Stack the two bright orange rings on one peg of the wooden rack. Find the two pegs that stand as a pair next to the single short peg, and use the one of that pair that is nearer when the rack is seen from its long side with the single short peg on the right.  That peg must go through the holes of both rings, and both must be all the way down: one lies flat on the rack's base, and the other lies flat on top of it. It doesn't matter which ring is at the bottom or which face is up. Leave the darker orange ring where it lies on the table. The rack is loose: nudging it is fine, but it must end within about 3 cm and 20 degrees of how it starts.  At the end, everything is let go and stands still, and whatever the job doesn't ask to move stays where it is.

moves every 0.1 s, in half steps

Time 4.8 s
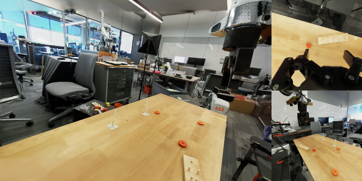C517 R576517332503599488452490413085e676407291

R511514517502498500476
R519528533504496501476
R531544554504494501478
R541554573506494501488
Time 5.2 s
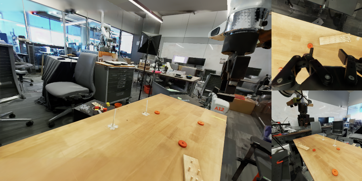C517 R578520335502599488453491412062e675407291

R544556578506494501500
R544556578506492501500
R544556578506492501500
R544556578506492501500
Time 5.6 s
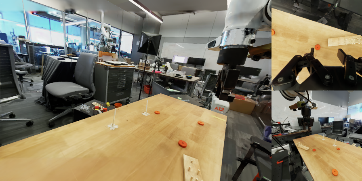C517 R584529345502599490454492411060e673407294

R535544561504492501500
R535544563504492501500
R536546568506492501500
R542552575506492501500
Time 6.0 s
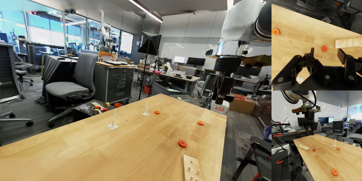C517 R589536353501600491456493410060e670407298

R535544561506494499500
R537546562504494499500
R538548566506492499500
R543554573506492501500
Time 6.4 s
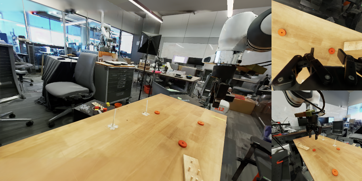C517 R594542362501600493458494410060e666408302

R537544562504492501500
R539546564504492501500
R538548568506492499500
R540552575506492499500
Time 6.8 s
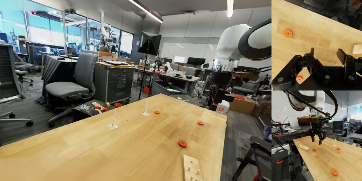C517 R600549370501600494459495409060e662409308

R535544563504494499500
R534546565504492499500
R534548574504492501500
R537552582506492501500
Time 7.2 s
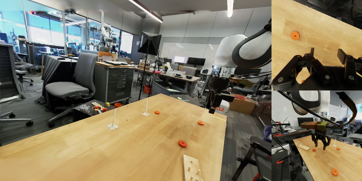C517 R605556378501600496461496408060e658410314

R529542570504494501500
R529546570504494501500
R529548572504494501500
R531554579504494501500
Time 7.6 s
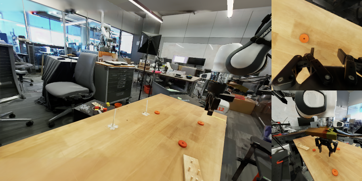C517 R610563386501600498464498407060e654413321

R526544567
R524554565
R522560565502494502500
R522564565503494503500
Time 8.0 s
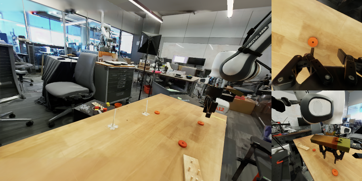C517 R615571394501600499465499406060e650417328

R520560558503494503500
R512556546
R502550535
R498542528
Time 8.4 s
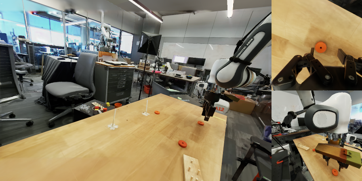C517 R619579398501600500466500406060e646422335

R496536526
R497528524
R497524522
R497520520
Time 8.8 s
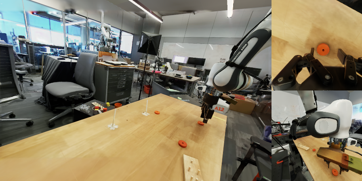C517 R619583400502600500467500406060e645425339

R496518519
R497512512
R499508506
R499504504
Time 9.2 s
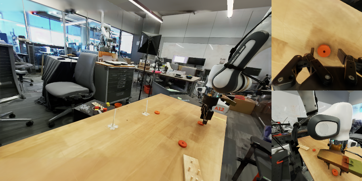C517 R619585400502600500467500406060e644426340

R499502506
R499500506
R501500506
R501500506
R501500506
R501500504
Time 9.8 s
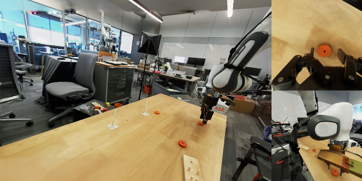C517 R619585400501600500467500406060e644426341

hold
hold
hold
hold
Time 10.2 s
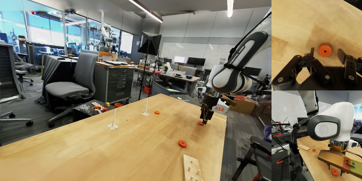C517 R619585401500600500467500406060e645426341

hold
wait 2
R496504501500500500489
R493510503500500500489
R491512504500500500492
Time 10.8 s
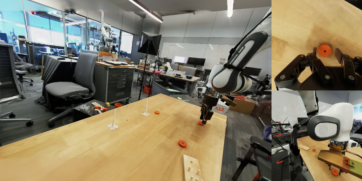C517 R619585400500600500467500405049e645427341

R488514506
R486516509
R485514513
R487518511
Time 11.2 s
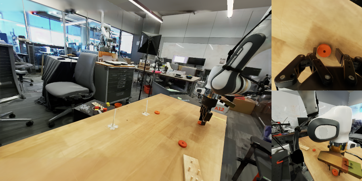C517 R618587400500600500468500405049e644428342

R489520512
R491520510
R492518508
R494514509
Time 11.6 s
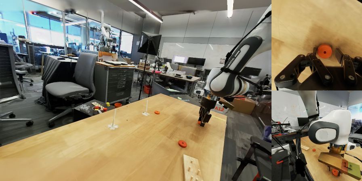C517 R617590400500600500468500405049e643429344

R494512509
R493512511
R494512509
R494516509
R500500500
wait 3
R500498500500500500460
